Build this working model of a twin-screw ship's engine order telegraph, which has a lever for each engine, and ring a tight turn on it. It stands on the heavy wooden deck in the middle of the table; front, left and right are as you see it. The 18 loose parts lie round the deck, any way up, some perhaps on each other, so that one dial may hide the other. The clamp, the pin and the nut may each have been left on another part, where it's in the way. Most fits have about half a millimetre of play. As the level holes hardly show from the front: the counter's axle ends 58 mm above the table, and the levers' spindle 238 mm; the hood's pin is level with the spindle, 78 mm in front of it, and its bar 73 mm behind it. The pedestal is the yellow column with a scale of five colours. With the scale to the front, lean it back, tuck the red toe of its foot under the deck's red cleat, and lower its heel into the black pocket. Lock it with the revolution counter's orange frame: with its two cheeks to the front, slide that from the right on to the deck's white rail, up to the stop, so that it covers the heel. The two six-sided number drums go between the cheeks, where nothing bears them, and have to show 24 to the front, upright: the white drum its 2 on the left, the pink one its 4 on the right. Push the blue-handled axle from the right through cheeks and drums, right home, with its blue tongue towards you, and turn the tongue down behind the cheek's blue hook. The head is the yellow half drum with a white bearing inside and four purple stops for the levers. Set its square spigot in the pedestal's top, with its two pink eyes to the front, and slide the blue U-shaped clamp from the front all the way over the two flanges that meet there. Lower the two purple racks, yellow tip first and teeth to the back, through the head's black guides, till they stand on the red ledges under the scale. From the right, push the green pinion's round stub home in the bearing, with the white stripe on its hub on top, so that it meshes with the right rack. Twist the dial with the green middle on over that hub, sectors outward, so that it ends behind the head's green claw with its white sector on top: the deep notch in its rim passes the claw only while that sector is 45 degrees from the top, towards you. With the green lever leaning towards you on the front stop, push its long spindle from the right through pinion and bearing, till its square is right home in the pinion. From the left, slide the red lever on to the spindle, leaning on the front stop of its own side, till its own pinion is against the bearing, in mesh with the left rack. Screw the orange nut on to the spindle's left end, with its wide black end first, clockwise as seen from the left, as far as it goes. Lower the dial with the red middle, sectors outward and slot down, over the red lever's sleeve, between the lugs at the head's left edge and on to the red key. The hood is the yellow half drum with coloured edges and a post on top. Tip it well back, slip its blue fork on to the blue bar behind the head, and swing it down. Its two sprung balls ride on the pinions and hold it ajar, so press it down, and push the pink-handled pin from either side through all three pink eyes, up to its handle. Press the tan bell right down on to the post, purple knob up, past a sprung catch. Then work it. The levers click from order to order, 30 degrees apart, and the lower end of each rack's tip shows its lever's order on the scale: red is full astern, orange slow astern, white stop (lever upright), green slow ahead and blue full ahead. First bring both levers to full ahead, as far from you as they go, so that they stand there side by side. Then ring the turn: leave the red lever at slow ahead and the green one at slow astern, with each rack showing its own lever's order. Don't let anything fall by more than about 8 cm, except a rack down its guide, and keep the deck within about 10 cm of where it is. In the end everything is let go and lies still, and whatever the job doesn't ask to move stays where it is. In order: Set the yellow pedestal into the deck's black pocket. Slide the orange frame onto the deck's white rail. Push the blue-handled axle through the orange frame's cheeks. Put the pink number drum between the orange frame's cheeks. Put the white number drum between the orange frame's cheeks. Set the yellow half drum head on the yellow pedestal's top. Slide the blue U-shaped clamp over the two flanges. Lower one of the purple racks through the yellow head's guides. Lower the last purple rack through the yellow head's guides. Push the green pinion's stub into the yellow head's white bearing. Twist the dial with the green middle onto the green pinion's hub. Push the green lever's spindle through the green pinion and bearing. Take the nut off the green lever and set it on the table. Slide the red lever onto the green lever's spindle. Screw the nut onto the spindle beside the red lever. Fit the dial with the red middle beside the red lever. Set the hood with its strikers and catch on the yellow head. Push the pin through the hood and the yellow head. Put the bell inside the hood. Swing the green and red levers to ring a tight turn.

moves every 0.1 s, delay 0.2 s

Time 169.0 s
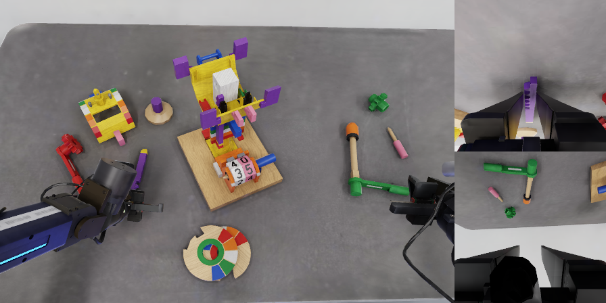C560 R577621311500558581400495504028 L452675323503587549400499508014

L500493499
L500486499
L500476499
L500469500
